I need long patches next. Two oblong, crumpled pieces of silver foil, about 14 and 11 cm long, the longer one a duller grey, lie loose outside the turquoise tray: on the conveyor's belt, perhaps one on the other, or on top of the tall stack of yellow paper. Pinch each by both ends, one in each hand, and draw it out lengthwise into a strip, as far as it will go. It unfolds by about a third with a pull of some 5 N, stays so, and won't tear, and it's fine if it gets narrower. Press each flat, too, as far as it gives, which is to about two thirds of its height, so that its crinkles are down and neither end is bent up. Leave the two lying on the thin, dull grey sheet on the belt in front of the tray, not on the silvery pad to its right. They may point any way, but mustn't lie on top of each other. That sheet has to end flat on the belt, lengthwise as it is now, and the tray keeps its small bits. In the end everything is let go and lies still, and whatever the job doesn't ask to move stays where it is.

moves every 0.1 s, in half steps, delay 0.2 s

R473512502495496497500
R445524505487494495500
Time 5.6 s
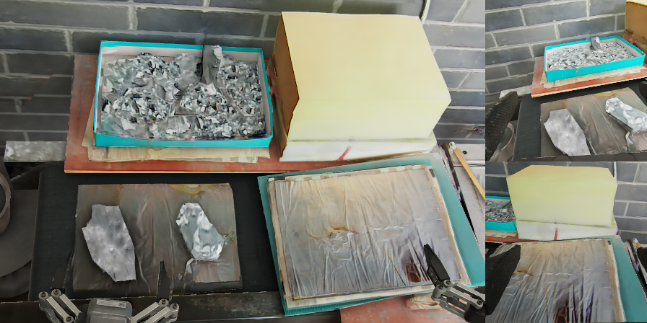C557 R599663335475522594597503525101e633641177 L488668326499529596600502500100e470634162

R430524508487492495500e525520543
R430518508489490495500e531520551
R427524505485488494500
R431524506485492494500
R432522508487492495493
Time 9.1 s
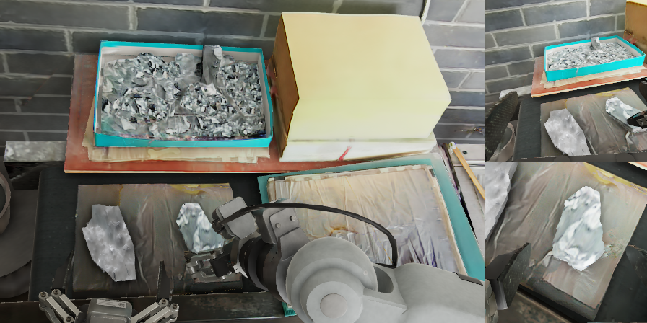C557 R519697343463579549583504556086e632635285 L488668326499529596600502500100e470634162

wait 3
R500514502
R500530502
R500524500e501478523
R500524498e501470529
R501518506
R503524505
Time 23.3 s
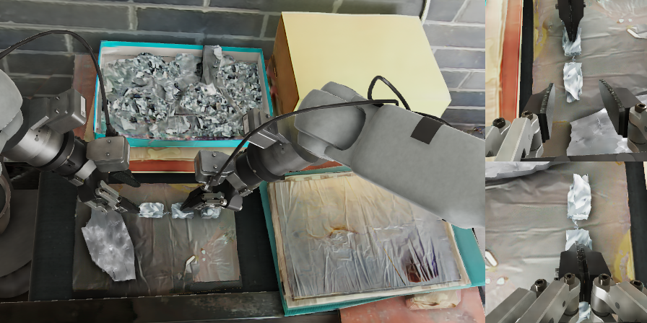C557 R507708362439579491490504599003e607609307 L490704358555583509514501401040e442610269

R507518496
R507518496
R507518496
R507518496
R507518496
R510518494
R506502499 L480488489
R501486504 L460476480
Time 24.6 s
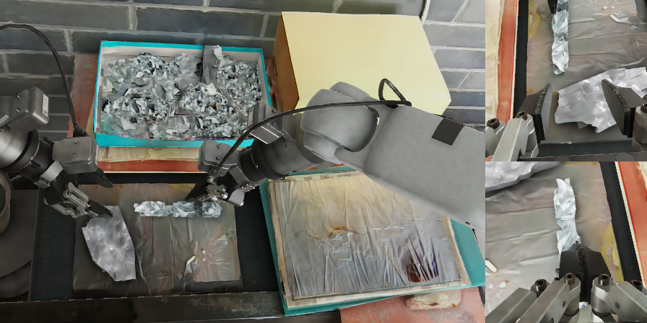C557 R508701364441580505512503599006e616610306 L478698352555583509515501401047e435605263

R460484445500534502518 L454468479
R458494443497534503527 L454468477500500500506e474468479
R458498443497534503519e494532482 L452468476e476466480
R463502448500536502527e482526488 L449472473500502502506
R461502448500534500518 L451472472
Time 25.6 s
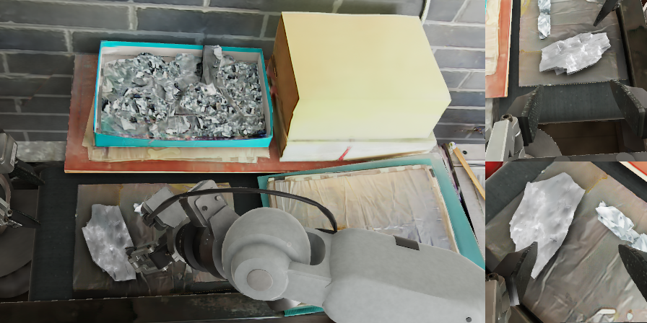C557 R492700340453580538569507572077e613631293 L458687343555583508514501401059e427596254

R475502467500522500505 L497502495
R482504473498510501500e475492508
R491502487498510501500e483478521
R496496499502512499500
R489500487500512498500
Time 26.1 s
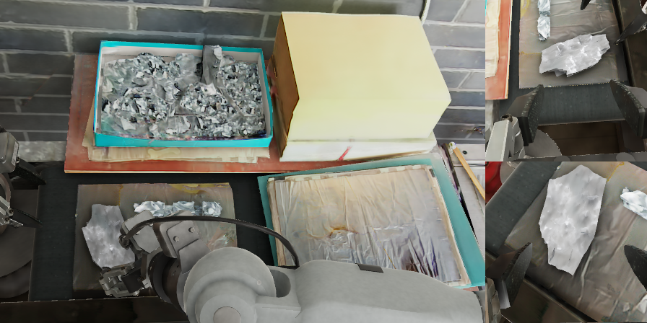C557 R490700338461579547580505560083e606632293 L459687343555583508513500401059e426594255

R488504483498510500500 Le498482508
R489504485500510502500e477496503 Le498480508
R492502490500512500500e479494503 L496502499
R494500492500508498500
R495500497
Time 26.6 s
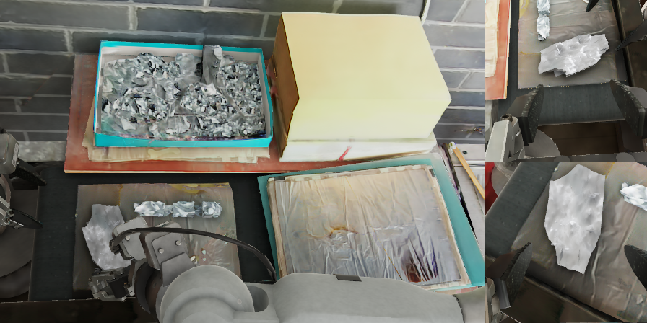C557 R487700335466579551586504551083e602631293 L459686343555583508513500401059e426592255

hold
hold
hold
hold
hold
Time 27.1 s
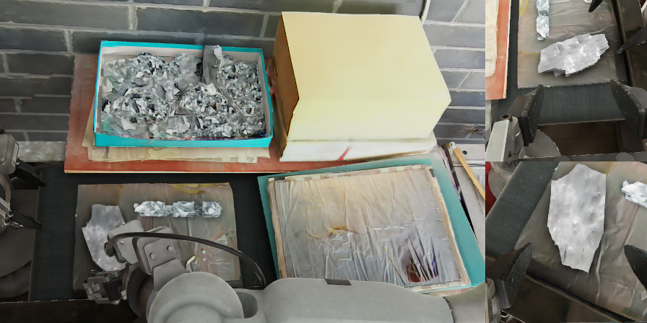C557 R487700334467579551587504550083e599631293 L459686343555583508514500401059e426592255

hold
R498514501500500500492
R497526505500500500492
R499520504500500500494
R499518504500500498489
R495520503500500500490
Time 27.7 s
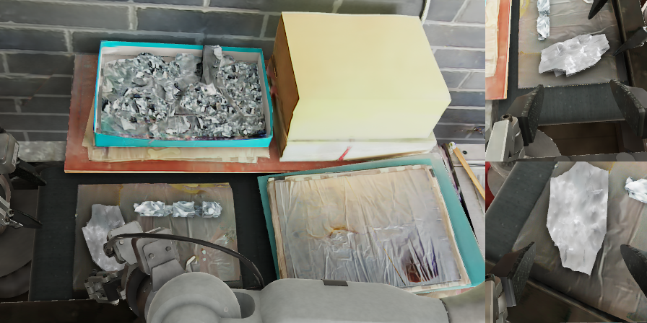C557 R486703335467579551587505549077e599632293 L459686343555583508514500401059e426592256

R497522503500500500493
R500514502
R500510500
R498512500
R500516500
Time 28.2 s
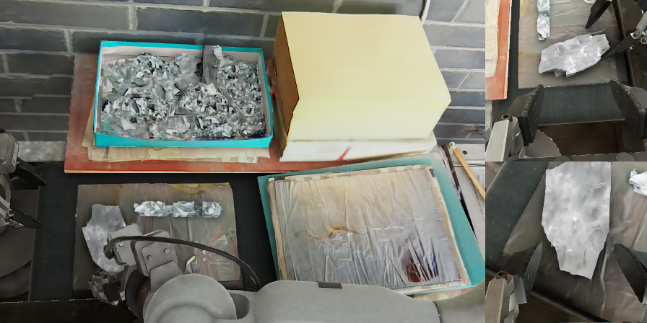C557 R486707336467579551587505549067e598633292 L459686343555583508514500401059e426592256

R498516500
R499514498
R499508498
R500502500
hold
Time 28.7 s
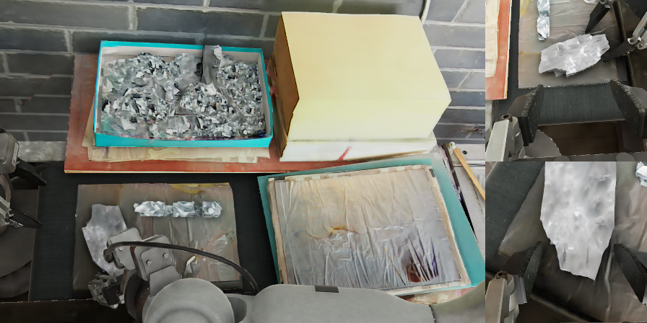C557 R486710336467580551587505549067e597633291 L459686343555583508514500401059e426592256

hold
R498498500500498500489
R498498500500498500489
R500498500500500500460
R500500500500500500460
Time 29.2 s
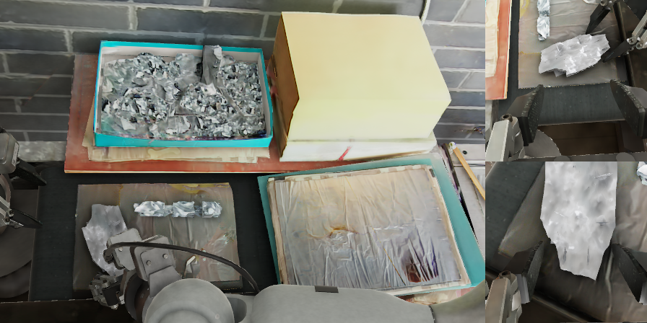C557 R485710336467580551587505549059e597633291 L459686343555583508514500401059e426592256

R500500500500500500460
R500500498500500500469
R502500500500500500481
R500500500500500500484
R500500500500500500484
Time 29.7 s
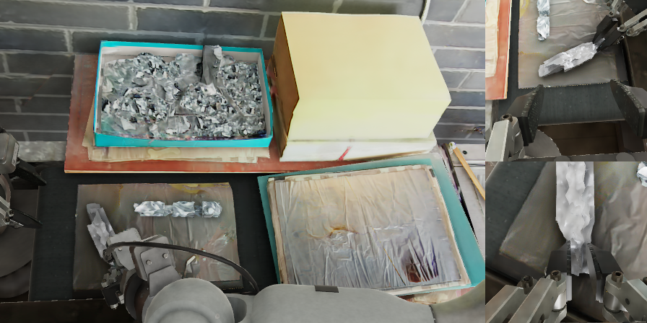C557 R486710336467579551587505549017e598633292 L459686343555583508514500401059e426592256

R500500500500500500484
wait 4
R502470500500496500490 L507504498
R506440501500494500490 L514510495
R510444511502480500490 L520514493
R514466510501466502490 L519516488
R531488516502464500490 L517516490
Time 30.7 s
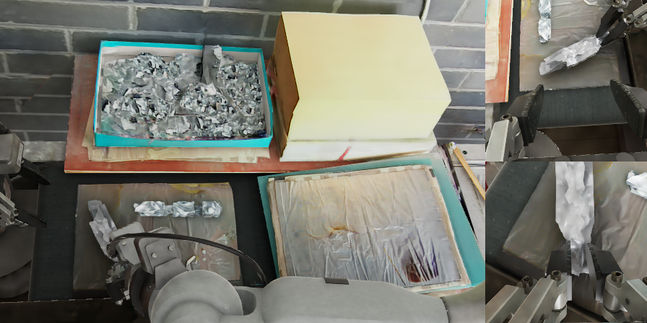C557 R486702335463580547583505556017e602629295 L461687343555583509514501401059e426592255

R532492514502464499490 L517518490
R528494513502462499490e549428543 L517518490
R529496515502462500490e543420543 L519516488e500492502
R534496521504464499490 L519516490e500490502
R535498519502464499490 L515514489
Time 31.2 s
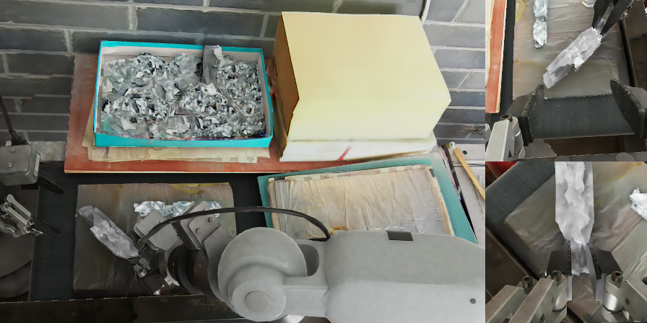C557 R493701337448579532558506581017e615616303 L466691342555583509514501401059e426593255

R533500516500462498490 L516512492
R536500523502464499490e513432524 L519514490
R535498525502466499490e505434522 L519516490
R535500525505464497490 L519518488
R533500524504468499490 L517516490
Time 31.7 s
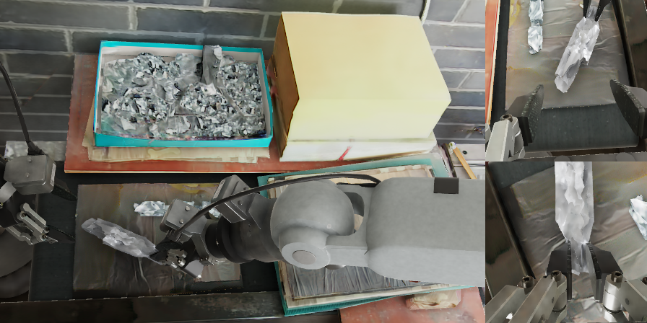C557 R499701339440579512527506596017e621602309 L470694341555583509514501401059e426592255

R528502521502474499490 L517514490
R522500518500478498490 L512512493
R511498513502488499490 L510508494
R509498513502490500490 L508508494
R511500505500484500490 L510508494
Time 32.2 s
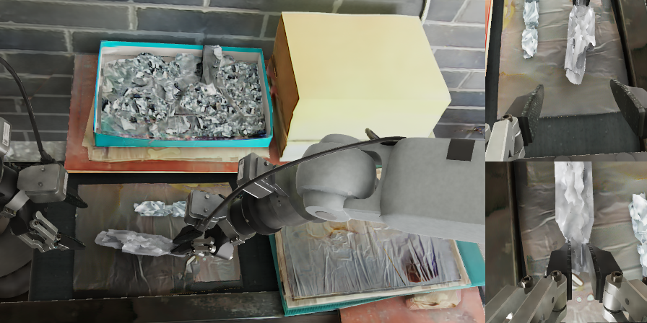C557 R505701343439580499505505600016e620594311 L473696340555583508514501401059e426593255

R517500514502484499490 L512510493
R515498516502484500490e498504500 L512510493
R510498511502490500490e500510498 L508508492
R502500509 L504504493
L501504494
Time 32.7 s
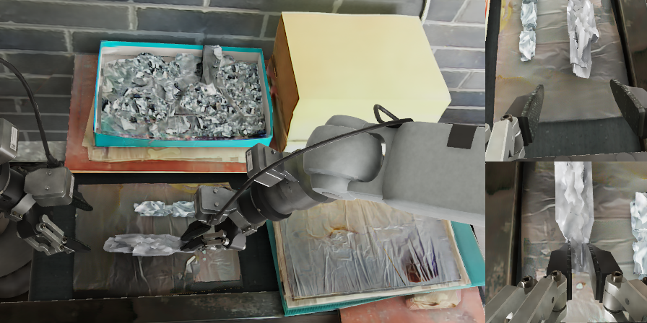C557 R508701344440580491491504600017e619593312 L475698340555583508514501401059e426593255

L501504496
L501502496
hold
hold
hold
hold
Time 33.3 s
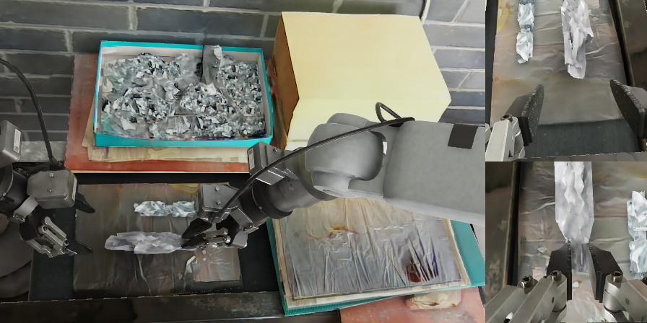C557 R508701344440579491491504600017e620593311 L475698339555583508514501401059e427594255

L521518499500500500495
L543536500500500500495
L556542497499502498490
L550536498500502498492
L535528500500500500495
L519514498498502500460
L508502500500502500460
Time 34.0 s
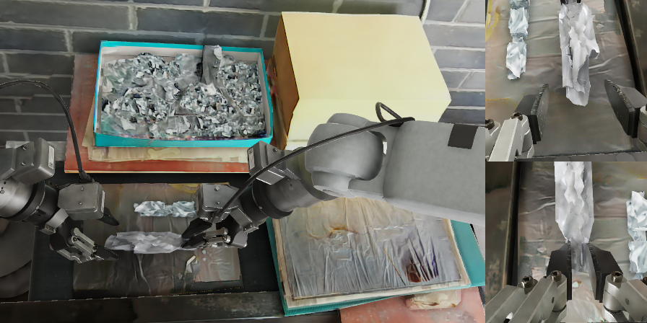C557 R508701344440579491491504600017e620594311 L485706340555583508514501401049e429597257

L500500502500500500463
L498500500500500500481
L498500500500500500482
L500500500500500500482
hold
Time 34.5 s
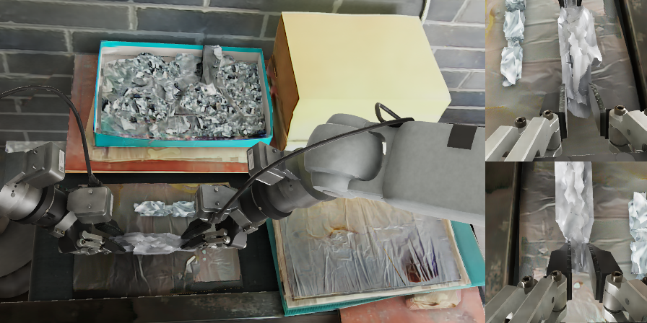C557 R508701344440579491491504599017e620594311 L486707340555583508513501401019e429598258

R510500502 L490500500
R518500504 L482498498
R524500504 L476500496
R528502505e522508493 L470502497
R521504505e516512494 L478502499
R518506504 L478502497
R520504503 L476502496
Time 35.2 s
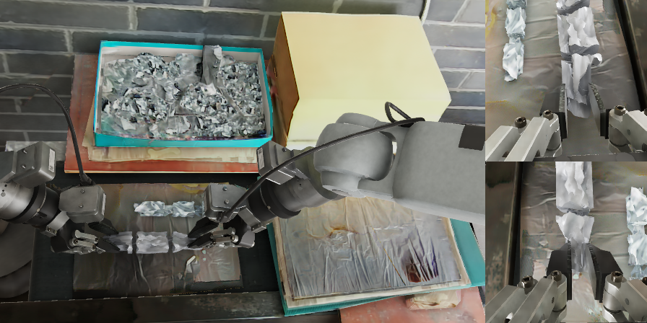C557 R511700344439579491491504599016e623594311 L483706339556582508513501401019e429598258

R521504505 L476502496
R523504506 L476502496
R523504506 L476502496
R523504506 L476502496
R519506505 L478504497
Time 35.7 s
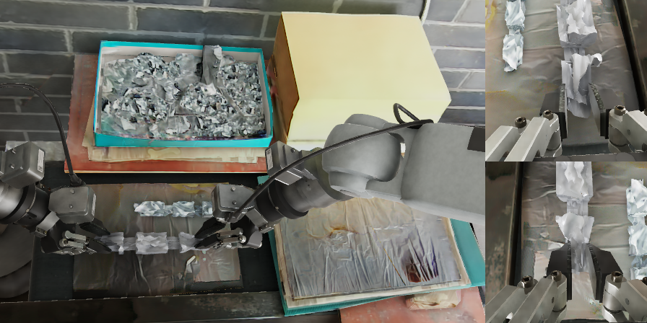C557 R513700344439579491491504599017e625594310 L481706339556582508512501401019e429598257

R517508506 L478506497
R517508506 L478506497
R519508507 L478506499
R519508507 L478506499
R519510507 L480506499
R519510507 L480506499
R519510507 L480506499
R515524506 L484522498
R509538504 L490536500
R506548501 L494546499
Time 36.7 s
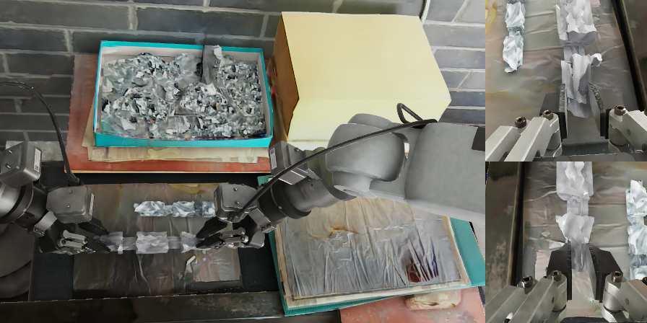C557 R513700344438578491490504599016e625595310 L481706339557582508512501401019e429598257

R502548500 L499546498
R504534501 L498532500
R504520501 L499520498
R503508503500500500529 L498508501500498500526
R504504501500500500529 L498504500500500500526
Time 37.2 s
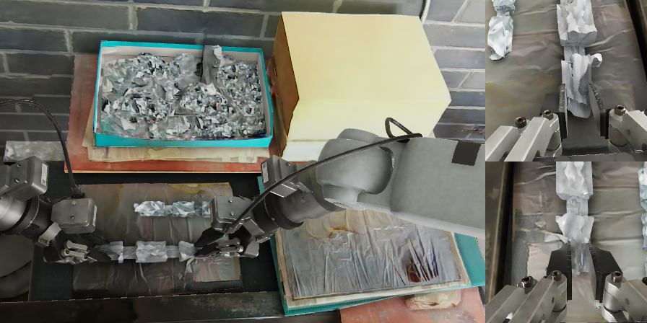C557 R513709344439579491491504600016e622599309 L481714339556583508513501401019e431601259

R504502501499500498523 L498502500500500500521
R501502496498498500507 L500502500500500500507
R499502496e503510497
Re505510497
hold
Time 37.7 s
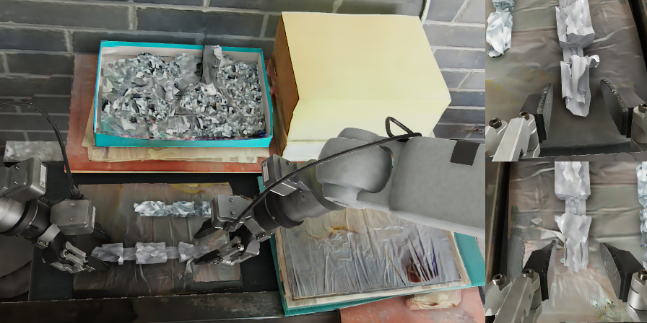C557 R514709345440579491490504599043e622599309 L480715339556583508513501401043e431602259

hold
R500480500 L502480500
R500462500 L502460500
R494452501502500500485 L508452502500500500484
R490458498502500500485 L516454504502500500484
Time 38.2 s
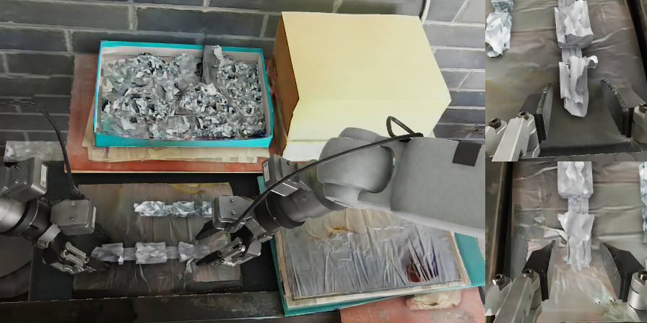C557 R514707345440580491491505599043e623599309 L480712338555583507513500401044e431601259

R489478493500498502468 L522474501502502499468
R491496496500498502475 L522492503502502499476
R495518497500500500485 L512516501500500500486
R497532497 L508530500
R500540498e492538490 L500538498
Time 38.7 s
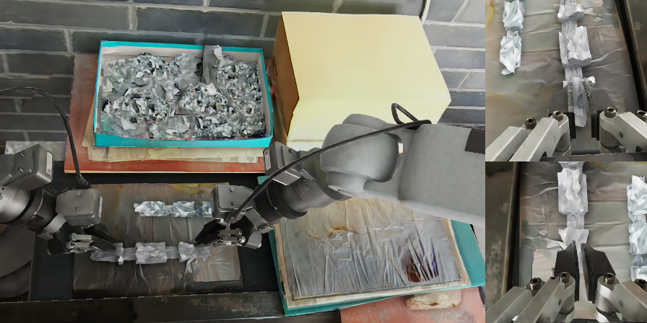C557 R513702344440579491491504600004e624597310 L484708339555583508513501401005e429599257

R502542500e493540488 L496538499
R498530500 L496530499e510524502
R500522498 L494524499e508522500
R502516499 L494516499
R507516498 L494514499
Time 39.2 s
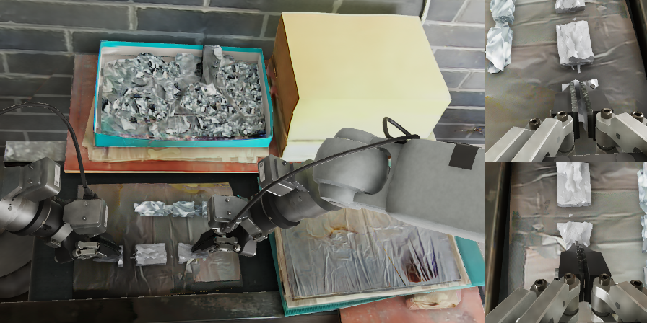C557 R512709345439579491491504600004e622602308 L484714339556582508513501401004e432602259

R504500499 L493498502
R499484504 L492482506
R512464501500500498517 L520468503
R523448499500500500517 L548458497
R527456500500500502532e543486494 L570472498
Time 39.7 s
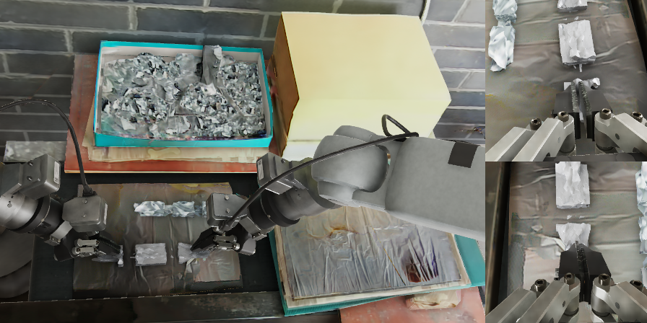C557 R513706345440580491491505599008e624601308 L484713339554584508515500401004e432603259

R519472498500498502523e532496493 L566490501
R515484495500498500514 L555502503
R511490496 L541502500
R504492499 L521512499
L506520499
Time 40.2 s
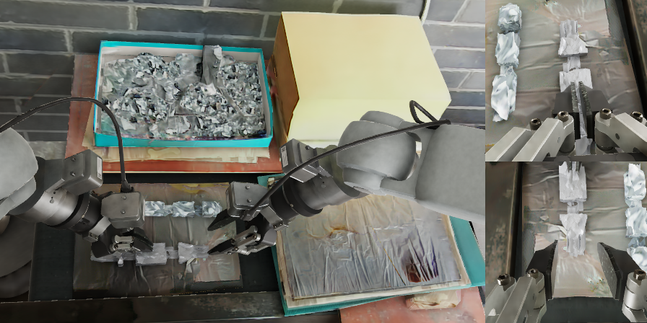C557 R519700345440580491491505599039e630597308 L498710340555583508514501401004e432602260

L500524498
L498516500
L498512500
L500514502
L498516501
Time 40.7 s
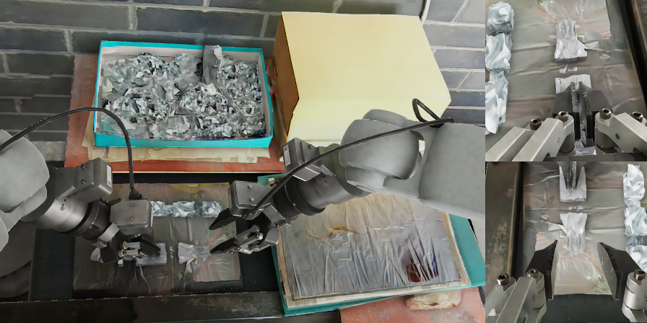C557 R519699345440580491491504599039e631597308 L499714340555583508513500401004e433604261

L498520500
L497520497e505516497
L497518497
L495518495
L496518493
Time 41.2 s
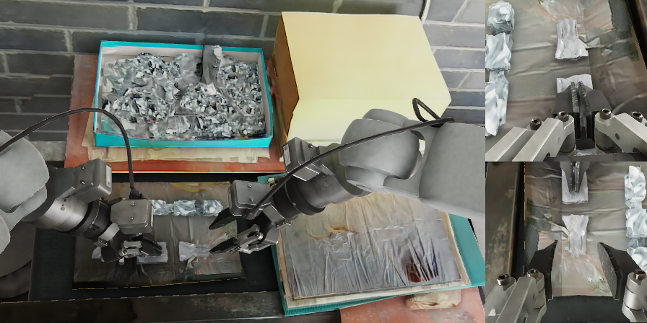C557 R519699345440580491491504599039e631597308 L500714341557582508513501401004e434605261

L496516493
L496516493
L496518493
L496518493
L496516493
L494500499
L495486505
L482446500
L469410493
L480432499
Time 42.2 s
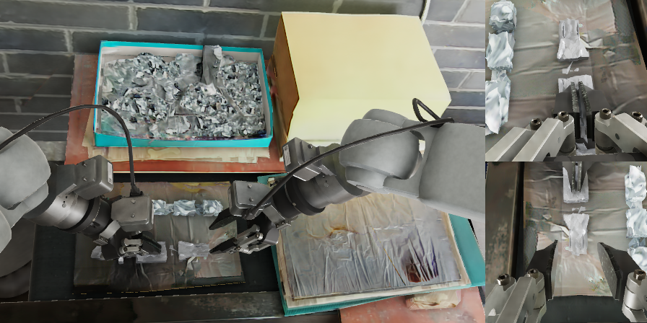C557 R519699345440580491491504599039e631597308 L498711340555583507513499401004e433604260

L499472504
L509496498
L504498499
L504498499
L504498499
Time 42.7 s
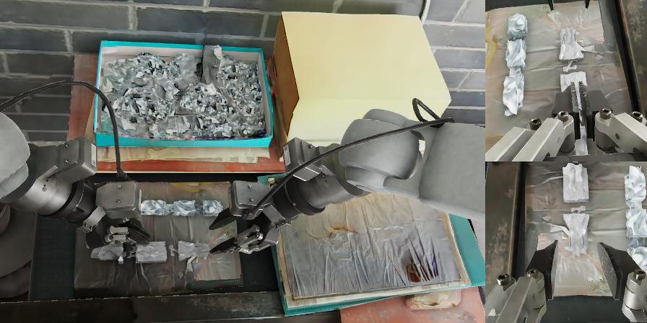C557 R519699345440580491491504599039e631597308 L495703340555583508514501401004e430599257

hold
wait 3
R511478498500500500513 L475472494500500500521
R521454499500500500513 L451444490500500500521
R527442500501500502522 L426436492502498500536
R527442498501500502515 L426440491502500500526
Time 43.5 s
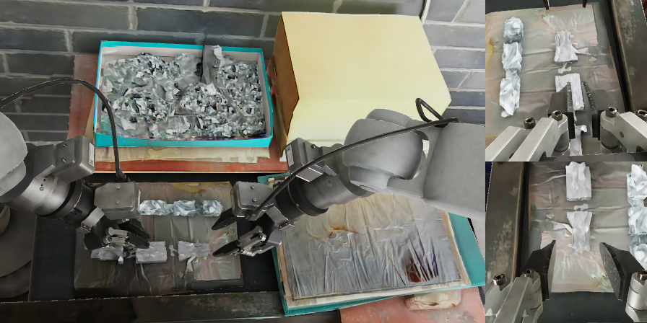C557 R522696345441580491491505599049e634595307 L491698338555583507513499401021e428597255

R530454493500500500522 L427456489502500500538
R526462494500500500515 L436468493502498500526
R522470495500500502510 L442478492500498500516
R511482496 L466486498500498500505
R509486498500500500513 L469490501502498500523
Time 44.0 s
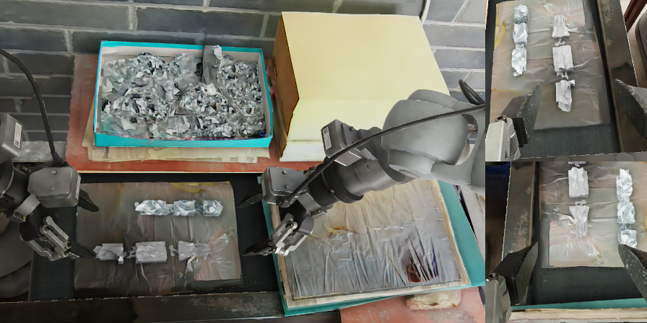C557 R529685344440580491491505599076e643589305 L475688334556583507512500401067e423591248

R511484496500498500513 L470490497502498500522
R514484501500500500509 L466490498500498500515
R512488501 L471490499
R509492498 L477492503
R506492499 L479492501
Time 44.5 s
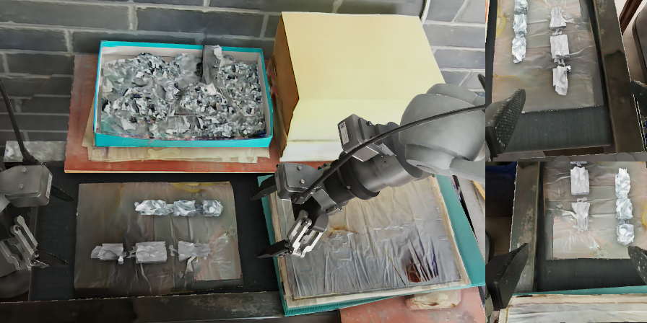C557 R532682343440579491491505599089e646587304 L469686333556583507512500401090e422590246

R506494499 L480492499
R508494500 L480492499
R509494498 L479494501
R506494499 L485496503
L491498502
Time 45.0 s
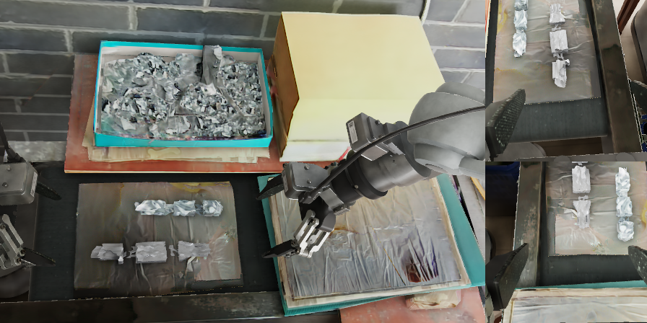C557 R534681343440579491491505599089e648586303 L466685333556583507512500401090e421589245

L493498502
L493498502
L495498503
L495498503
L496498501
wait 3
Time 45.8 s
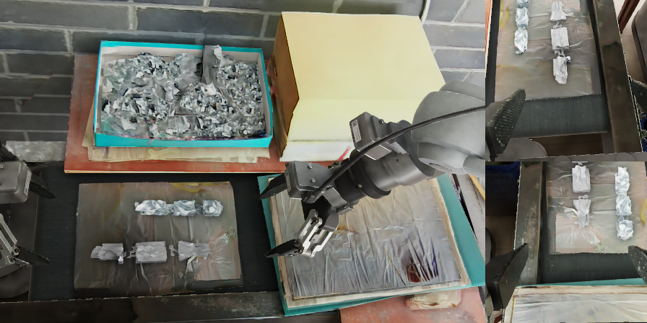C557 R534680343440579491491505599089e649585303 L465684333556583507513500401090e421589245

hold
hold
hold
hold
hold
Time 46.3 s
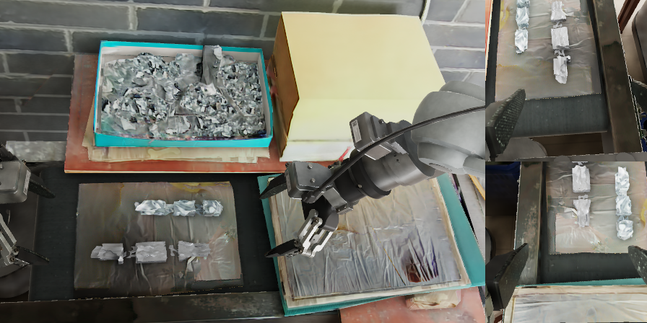C557 R534680343440579491491505599089e649585303 L465684333556583507513500401090e421589245

hold
hold
hold
hold
hold
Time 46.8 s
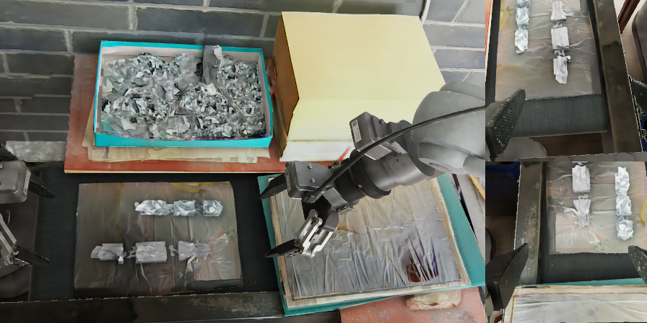C557 R534680343440579491491505599089e649585303 L465684333556583507513500401090e421589245

hold
hold
hold
hold
hold
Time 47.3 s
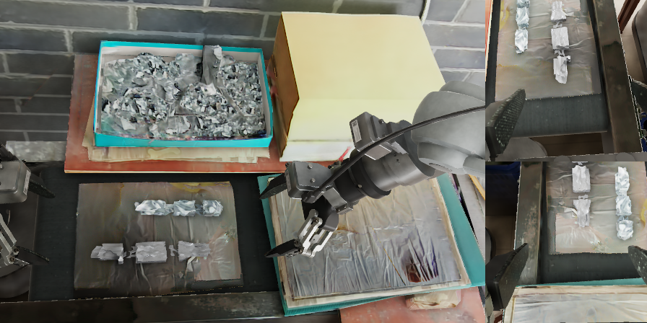C557 R534680343440579491491505599089e649585303 L465684333556583507513500401090e421589245

done
